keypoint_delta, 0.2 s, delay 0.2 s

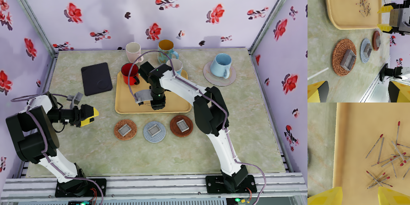R 13 893 523, -5 100 8, -19 -9 98, 38. L -255 838 421, 86 47 21, 49 -87 -5, 67. Camera 955, 0 86 51, 100 0 0

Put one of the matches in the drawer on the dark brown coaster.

R514498550446492510467494490 L500500500502496500498504500
